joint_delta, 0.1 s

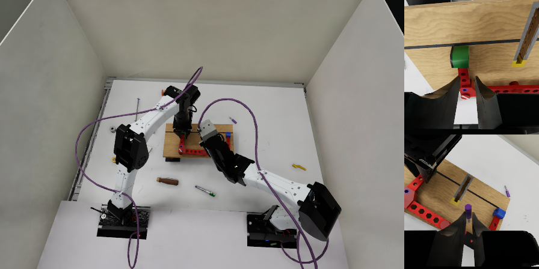R joints 54 80 51 0 29 -2, 300 -38 183, 85 33 -41, 46 -85 27, 8. L joints -31 126 118 -78 -2 -29, 347 83 113, 5 -2 -100, -4 -100 2, 23. Camera -108 -23 984, 47 2 -88, 5 -100 0

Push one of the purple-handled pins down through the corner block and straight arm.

R613457429757583539492 L505519496496505504482
